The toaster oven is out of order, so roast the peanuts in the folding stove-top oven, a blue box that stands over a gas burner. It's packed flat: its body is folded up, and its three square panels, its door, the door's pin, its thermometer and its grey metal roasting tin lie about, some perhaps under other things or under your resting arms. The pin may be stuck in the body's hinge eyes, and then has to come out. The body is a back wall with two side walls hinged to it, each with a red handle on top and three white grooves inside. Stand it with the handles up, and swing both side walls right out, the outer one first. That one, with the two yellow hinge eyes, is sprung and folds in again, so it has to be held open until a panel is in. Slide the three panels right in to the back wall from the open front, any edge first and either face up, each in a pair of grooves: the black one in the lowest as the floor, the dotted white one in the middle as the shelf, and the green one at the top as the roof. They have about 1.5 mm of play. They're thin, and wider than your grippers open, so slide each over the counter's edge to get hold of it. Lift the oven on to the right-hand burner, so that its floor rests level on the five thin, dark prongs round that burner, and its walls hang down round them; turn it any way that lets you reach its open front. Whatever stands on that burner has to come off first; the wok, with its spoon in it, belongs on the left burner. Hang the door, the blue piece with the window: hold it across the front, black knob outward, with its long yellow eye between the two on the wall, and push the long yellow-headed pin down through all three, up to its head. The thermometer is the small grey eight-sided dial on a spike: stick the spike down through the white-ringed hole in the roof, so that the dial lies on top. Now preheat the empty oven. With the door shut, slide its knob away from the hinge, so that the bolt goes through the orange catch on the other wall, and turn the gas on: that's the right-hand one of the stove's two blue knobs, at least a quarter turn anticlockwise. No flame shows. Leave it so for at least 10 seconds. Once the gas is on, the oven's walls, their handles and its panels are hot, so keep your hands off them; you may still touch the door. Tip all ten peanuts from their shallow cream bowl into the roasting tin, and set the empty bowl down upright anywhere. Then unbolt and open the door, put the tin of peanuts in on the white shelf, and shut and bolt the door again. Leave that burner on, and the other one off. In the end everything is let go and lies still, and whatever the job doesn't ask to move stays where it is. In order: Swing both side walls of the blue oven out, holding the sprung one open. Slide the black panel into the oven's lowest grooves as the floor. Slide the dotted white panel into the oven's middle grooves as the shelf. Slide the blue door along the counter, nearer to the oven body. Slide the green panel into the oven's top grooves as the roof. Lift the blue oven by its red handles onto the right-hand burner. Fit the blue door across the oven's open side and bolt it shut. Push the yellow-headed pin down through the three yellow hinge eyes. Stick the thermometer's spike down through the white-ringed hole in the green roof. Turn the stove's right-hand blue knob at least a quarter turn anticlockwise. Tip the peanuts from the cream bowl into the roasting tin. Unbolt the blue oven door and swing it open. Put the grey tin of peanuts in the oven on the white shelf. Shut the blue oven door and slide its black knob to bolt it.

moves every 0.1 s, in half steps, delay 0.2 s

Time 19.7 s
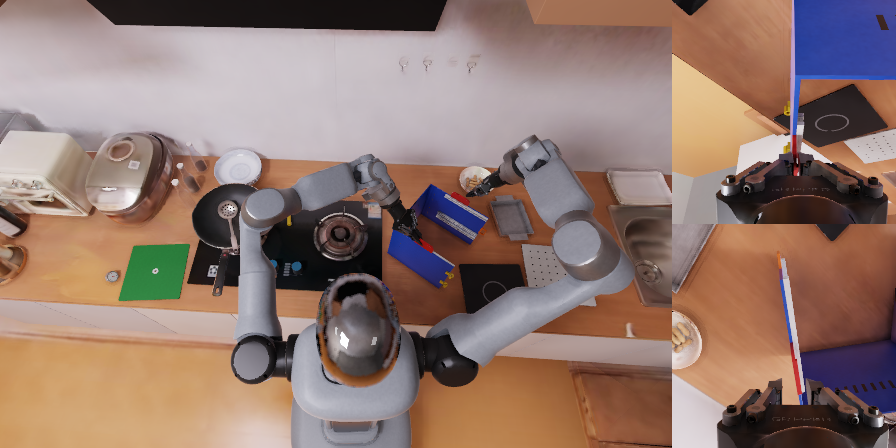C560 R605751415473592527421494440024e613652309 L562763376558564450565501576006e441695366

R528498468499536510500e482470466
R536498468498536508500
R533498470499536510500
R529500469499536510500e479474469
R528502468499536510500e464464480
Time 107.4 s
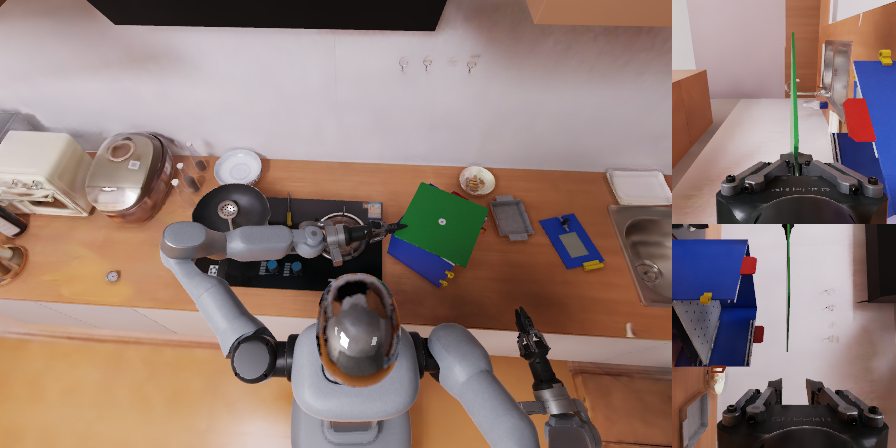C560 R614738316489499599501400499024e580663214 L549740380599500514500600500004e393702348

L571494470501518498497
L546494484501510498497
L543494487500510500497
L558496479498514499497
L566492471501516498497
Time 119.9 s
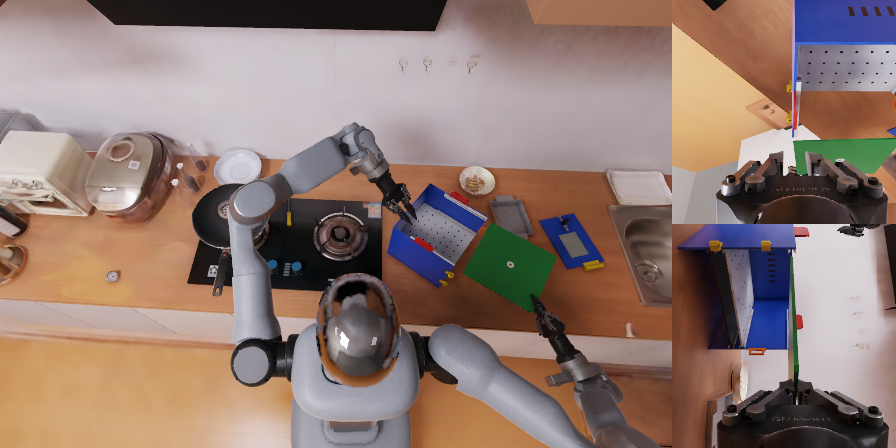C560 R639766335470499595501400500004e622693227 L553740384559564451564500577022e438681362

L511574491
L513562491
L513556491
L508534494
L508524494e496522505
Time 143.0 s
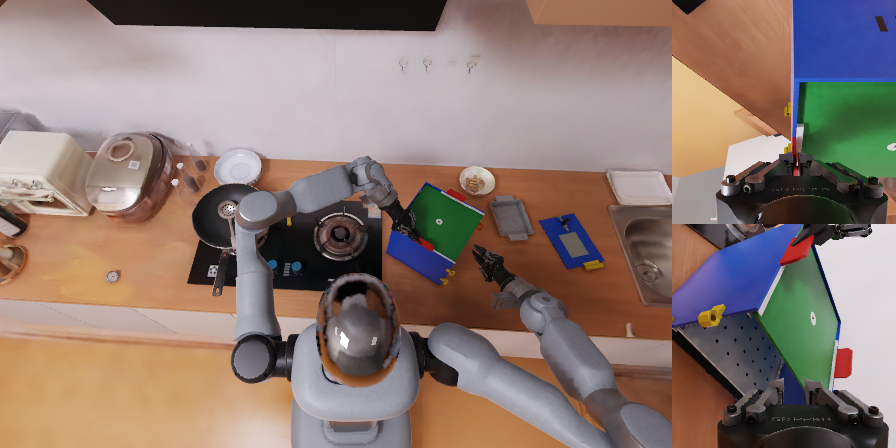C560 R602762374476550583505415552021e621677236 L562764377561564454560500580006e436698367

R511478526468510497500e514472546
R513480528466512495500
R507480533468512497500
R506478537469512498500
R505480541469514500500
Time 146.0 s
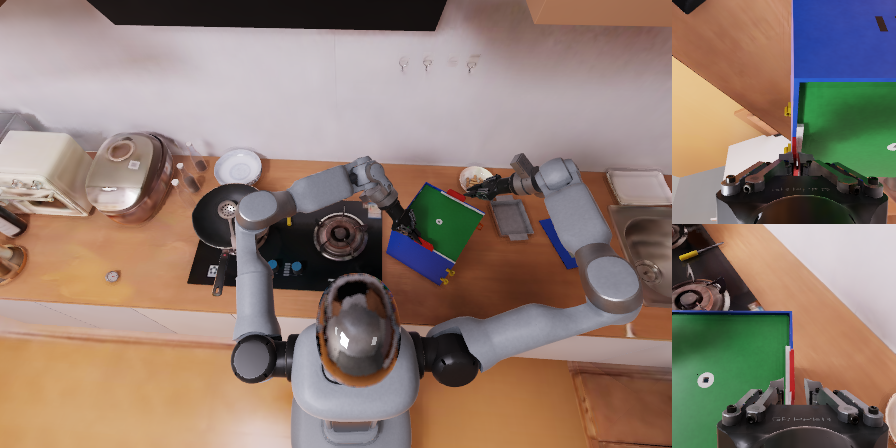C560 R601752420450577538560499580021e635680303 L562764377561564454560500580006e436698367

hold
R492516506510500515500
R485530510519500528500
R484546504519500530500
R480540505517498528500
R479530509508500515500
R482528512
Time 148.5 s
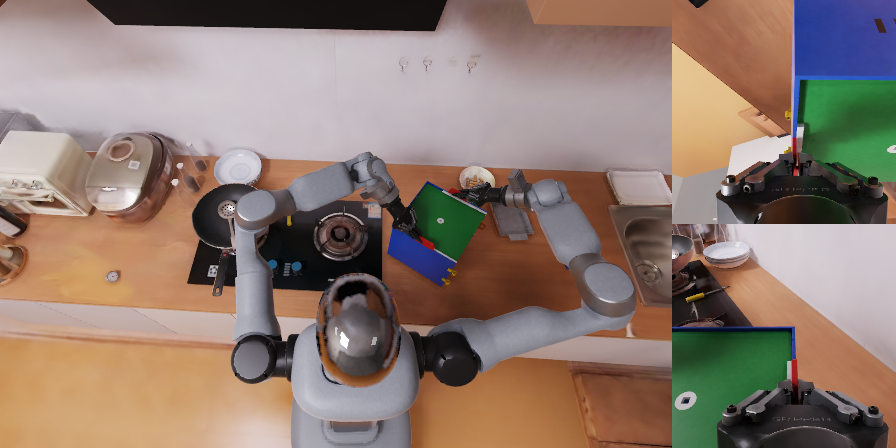C560 R592754424435560547560502580007e637687304 L561754376559566453561502579006e435696366

R460422518508496502494 L468426512502494494495
R438442520506494502494 L451446511501494496495
R453464514504496501494 L462464508e463476485
R451476513504496501494 L461476506499496498495e461478485
R436482515504494501494 L450484509501494496495
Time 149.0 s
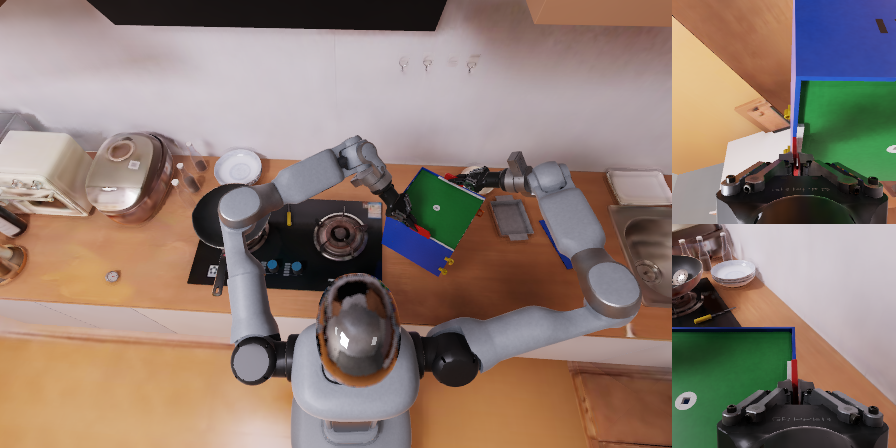C560 R583740427434559546558501582007e636683304 L553742378561565455559501581006e427689363

R431482518504494501494 L443482509501494496495
R431482516504494501494e491496525 L445484510501494498495
R429484517504494501494e489496526 L442484509501494498495
R431482516504494501494 L443484509501494496495
R431482516504496501494 L445484510501494496495e452482472
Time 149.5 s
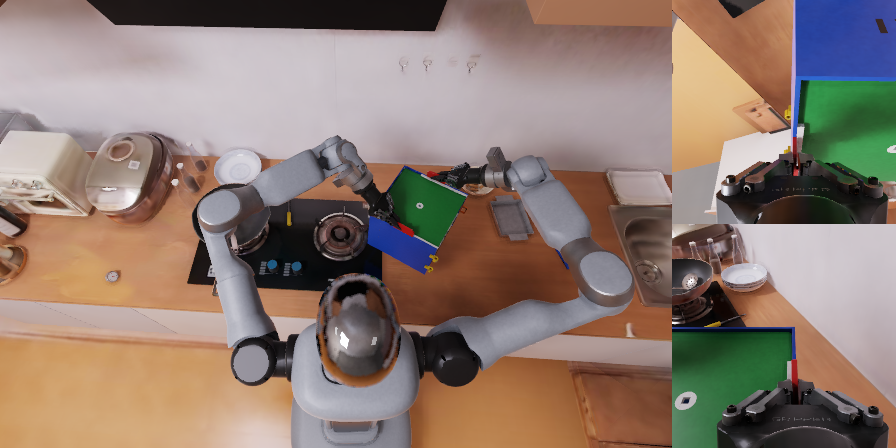C560 R567740430432559543554501584007e633681310 L539742379563565458555501584006e416687358

R429484516503496503494 L443484509501494498495e453480468
R431482516503494503494 L445484510501494498495
R431482516504494501494 L445484510501494496495
R429482517506494502494 L441484511501494496495
R431482516505494504494 L445484512501494496495
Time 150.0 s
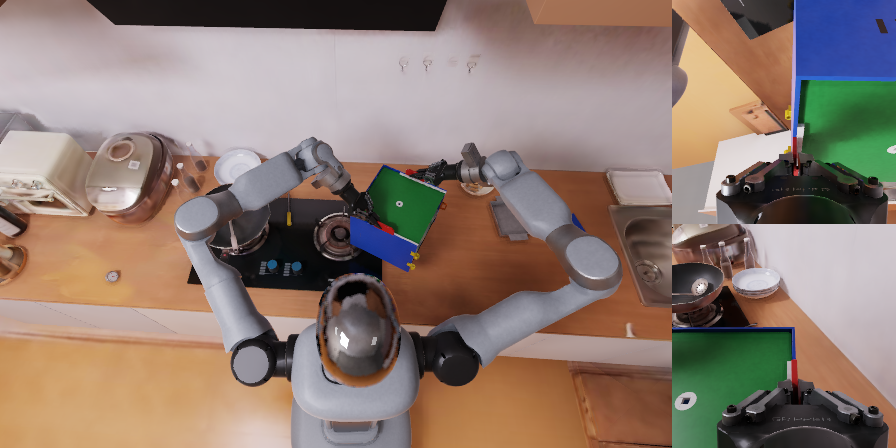C560 R550741432430559540550501586007e628678318 L525742381565565461551501586006e404685352

R433482517503496503494 L445484512503494497495e464484467
R429482517504496501494 L443484511503494497495e462482465
R431480516504494501494e478500533 L445482512501494498495
R431484516503494503494e478504533 L445484510501494498495
R430482520503496503494 L444484514503494497495
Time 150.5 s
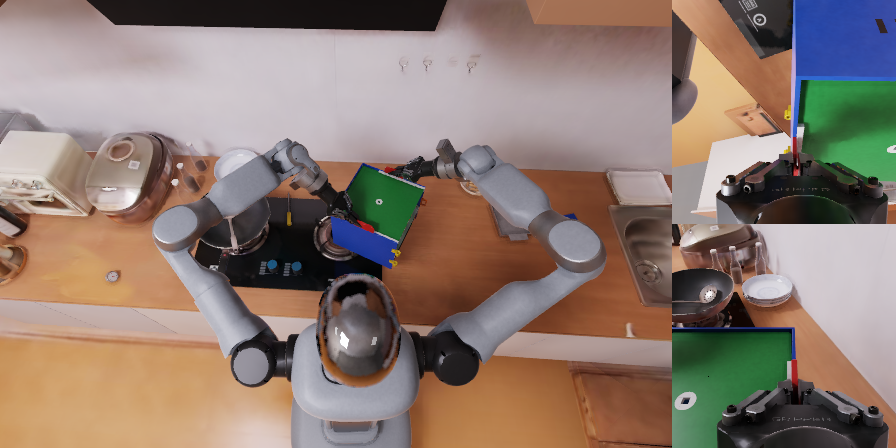C560 R534741435429559537547501588007e622675326 L511742382566565463548501588006e394684345

R433478519505496504494 L446484514503494497495
R433478519505494504494 L446484514503492497495
R433480519503494503494 L446482514503492497495e472488465
R437478518503496503494 L448482515503494497495e478486469
R463478514 L470482512
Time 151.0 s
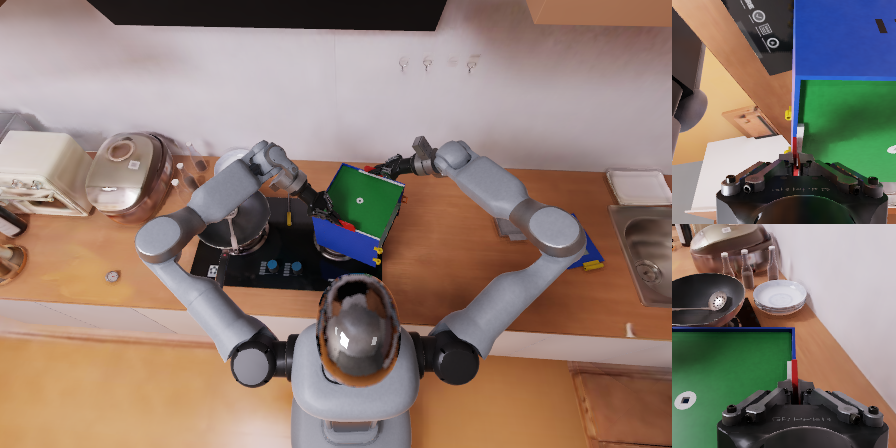C560 R515742437427559533542501591007e614675336 L494743384568565466543502590006e386685338

R469480514 L476484512
R467478516503498503494 L476484512503496497495
R465478515 L474482511501494496495
R473476513 L480482511503496497495
R478478512 L485482510e497484487
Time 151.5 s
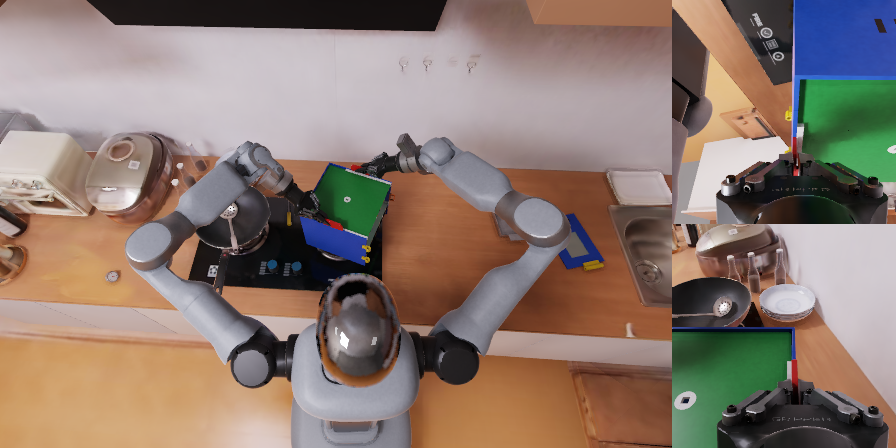C560 R506742439426560531540501592007e608674341 L487743384569565468541502591006e383684333

R482476512505500504494e498508508 L487482511e499480487
R486478513e498508506 L490482512
R487478511 L493482510501496496495
R487476511503498503494 L493482510501496496495
R485476510 L491482510503496497495
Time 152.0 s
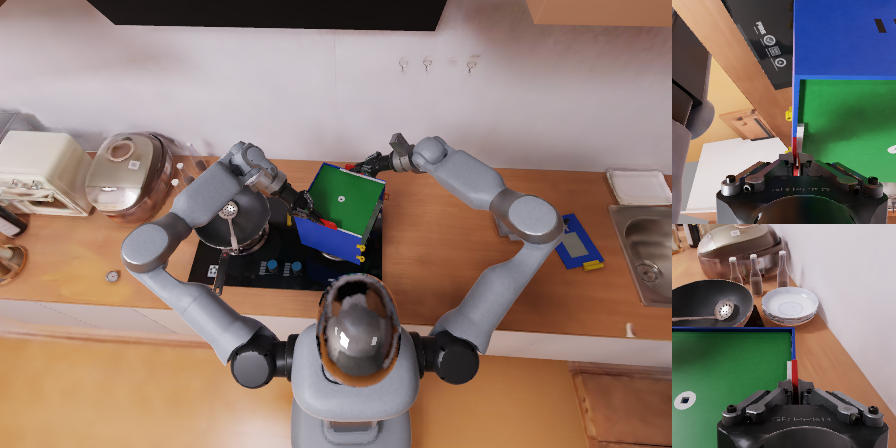C560 R502742439426559531540501592007e606675343 L483743385569565468541502591006e382683331

R489476511 L493482510503496497495
R493478509 L495482509e500486492
R497478510 L500484508e502486494
R499478510 L502484509
R500478508 L502484509
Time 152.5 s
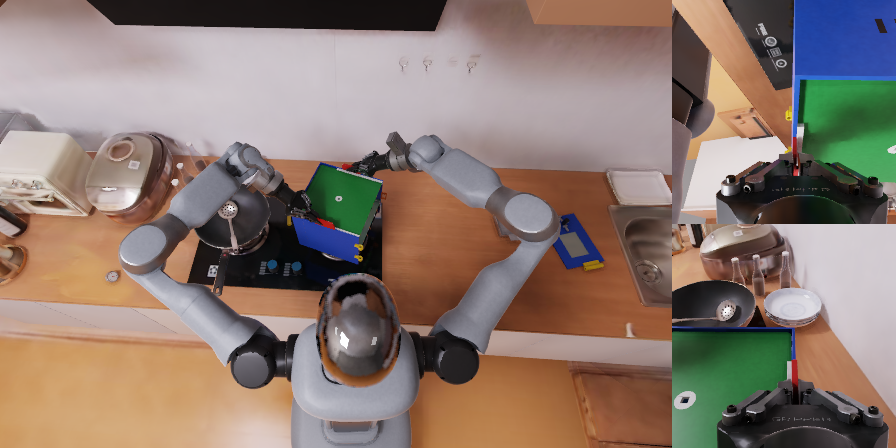C560 R500742440426559530538501592007e605675344 L481742385569565469540502592006e381682330

R500478508 L502484509
R500478508 L502484509
R500478508 L502486509
R500478508 L502488507
R498480508 L501490504
R499486504 L501494502
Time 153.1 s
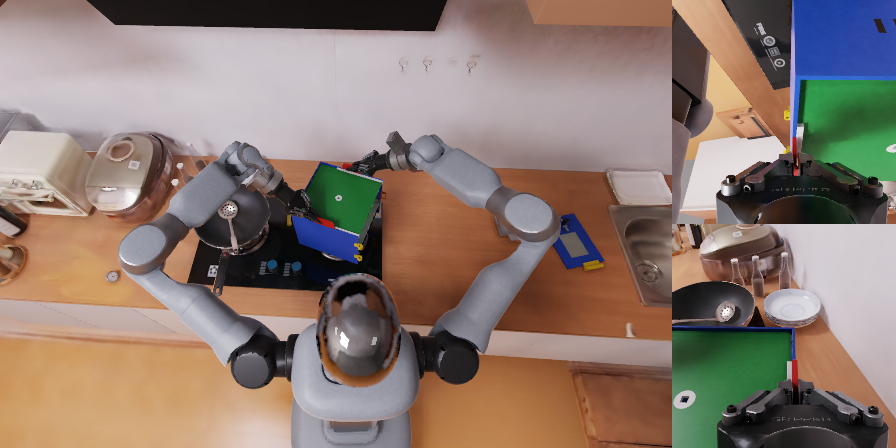C560 R500741440425559531539500592007e605675344 L482741386570565470539501592006e381681330

R499492502
R499494502
R499494502
R499494502
R499494502
R499496502
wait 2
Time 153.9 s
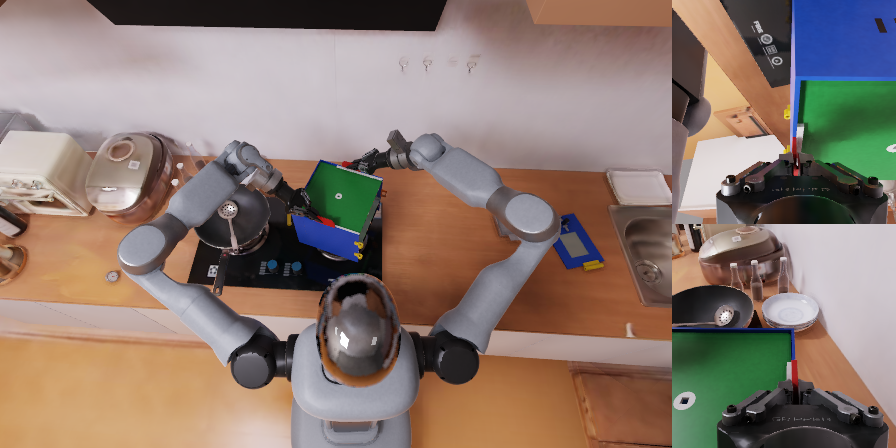C560 R500739441425558531539500592007e605675344 L482740386570565470539500592006e381681330

hold
R498512499499500502495 L498512499
R496524499501500504495 L496524501501500504495
R499540498 L496540499
R499550496 L497548497
R500554494 L497550495
R500552494 L497548495e506498508
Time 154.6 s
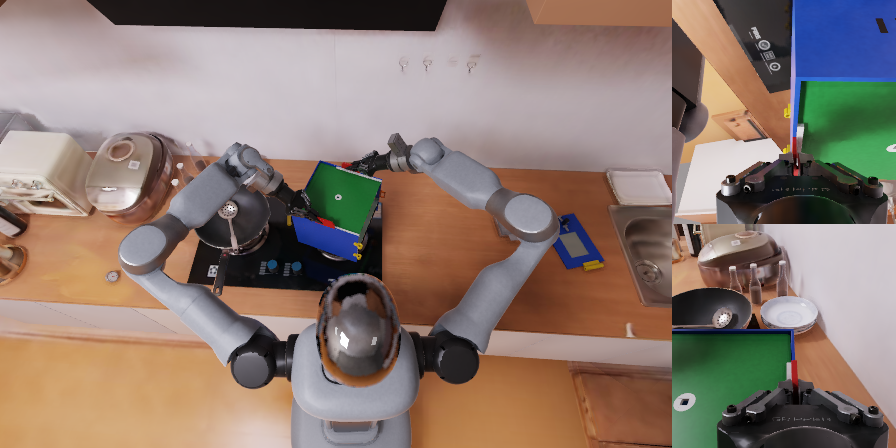C560 R499744441424556532539500592006e605678345 L482746387570566471539500592006e381682330

R500536494 L497532495e509490505
R499532496 L497528495
R499530498 L499530498
R499534496 L499530498
R499528496 L497526497
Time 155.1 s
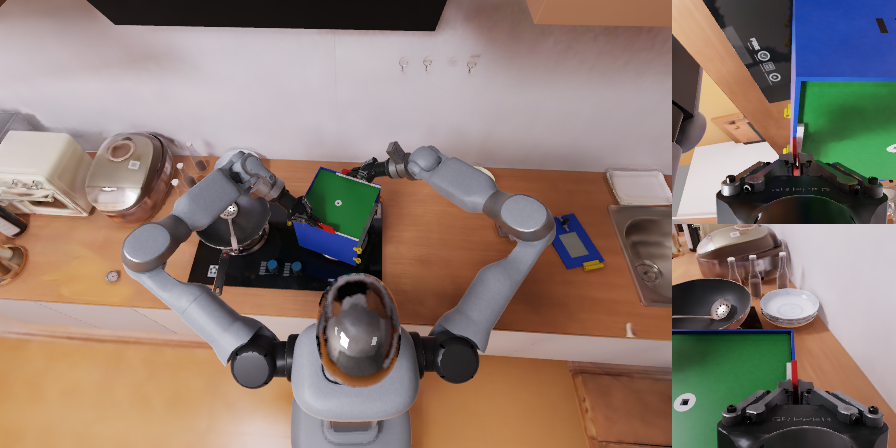C560 R499752441424556532539500592006e605681347 L481753387570565471538500592006e382683331

R499524496 L497522497
R499524496 L499522496
R499524496 L499520496e509490507
R499522496 L497520495e509488505
R499520496 L497518497
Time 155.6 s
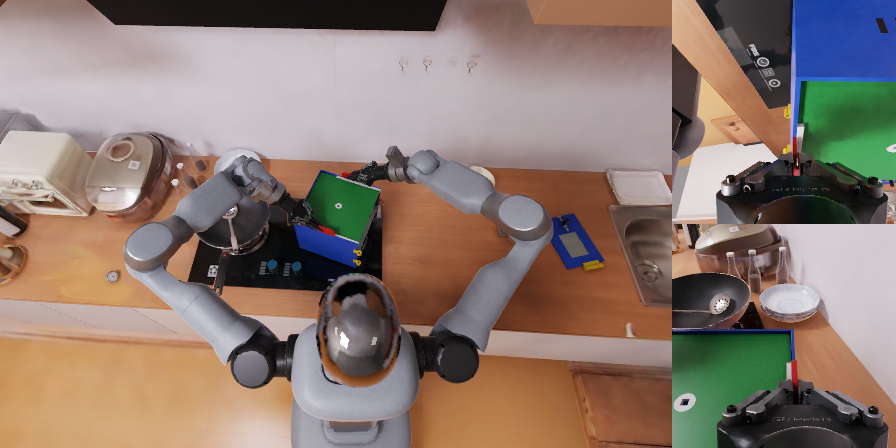C560 R499756441424556532539500592006e605682348 L481758387570565471538500592006e382683332

R499518496 L499516498
R499516496 L499512498
R499510496 L497510497
R499510496 L497508497
R499510496 L499508498
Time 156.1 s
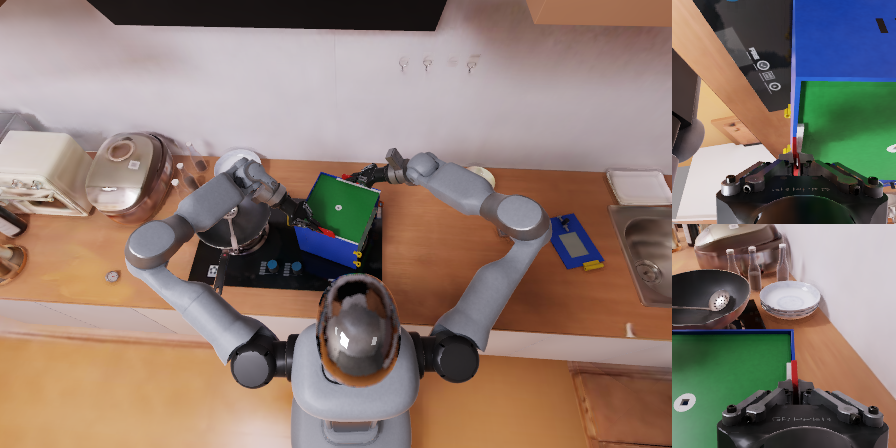C560 R499758441424556532539500592006e605683348 L481759387570566471539500592006e383682333

R499510496 L499508498
R499510496 L497508497
R499508496 L497508497
R499508496 L499506498
R499506496 L499506498
R499506496 L499506498
R499506496 L499506498
R499506496 L499506498
R499504498 L499504498
L499504498
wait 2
R501502498500500500517 L498502499500502500517
R501502498500500500517 L498502499500502500517
R501504498498500499513 L500502500500500500513
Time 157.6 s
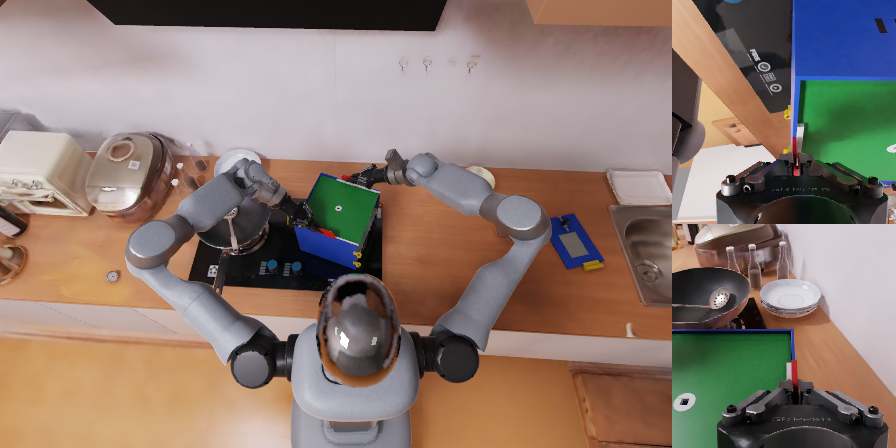C560 R499758441424556532539500592009e605683349 L481760386569566470539500592008e383682333

R503512497
R504512499
R503514497
R503514497
R503514497
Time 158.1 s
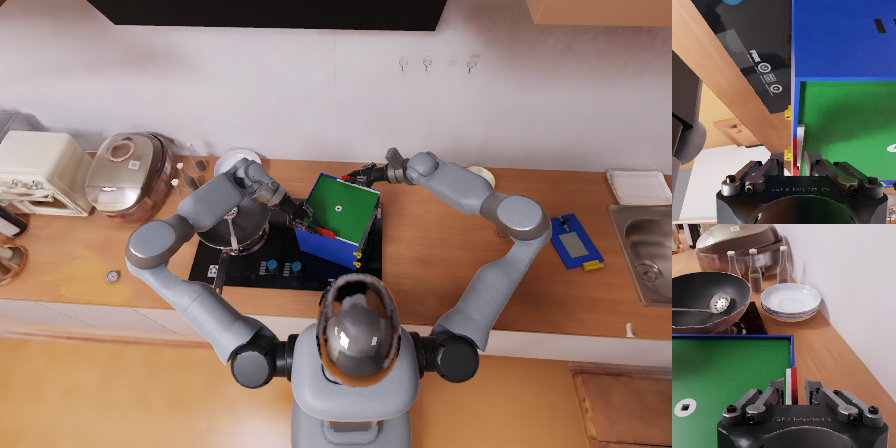C560 R499757441423555532539500592022e607682346 L481760386569566470539500592021e383682332

R503514497
R540490482 L472476511498500499509
R576462467 L444450524498498499509
R585462470502500492519 L455456535496488499506
R571484468502496484519 L478478525492480500500
R564494464501494482512 L484494512487478501500
R545494481501496490500 L490496506492486500500e499486489
R545498481501496488500 L492496506492488500500e502484492
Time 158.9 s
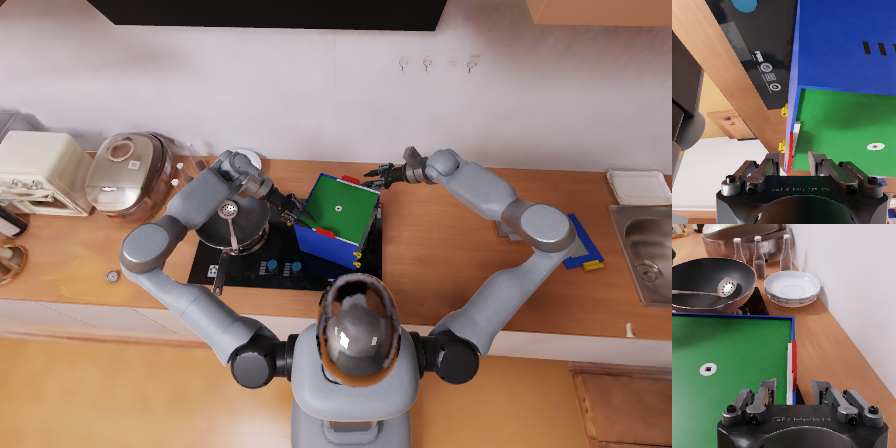C560 R515751434427561531536497593038e614678338 L472753391572564473531506595030e381682330

R559502473503494482500 L489494509489484501500
R569494469503494482500e528492458 L484496512487478501500
R546498477501498488500e520500472 L489496509492486500500
R543496479501498490500 L492496506492488500500
R556498470500494484500 L489494511488482499500
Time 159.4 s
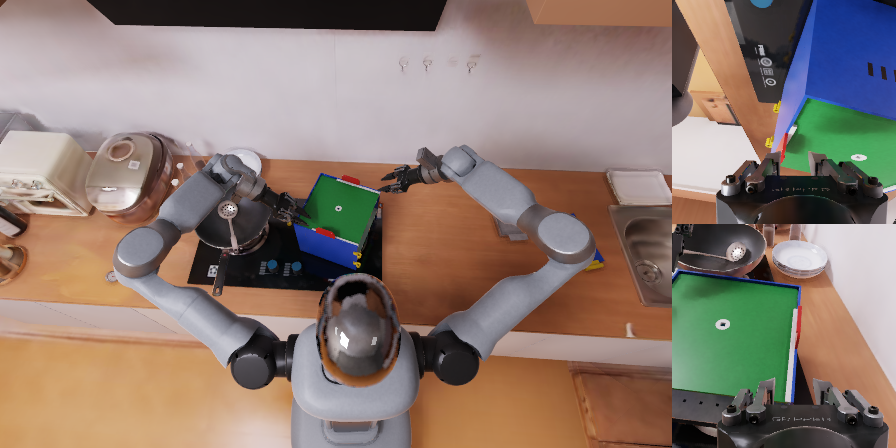C560 R530750428435570529531490594040e619674329 L469752393575562478516515598030e379681326

R568496471503494482500 L484494512486478498500
R543498479501496488500 L490496507492486500500
R544498477501496488500 L492494506492488498500
R560500471503494482500 L491494510488482497500
R568496471503496482500 L484498512486480498500e494496486
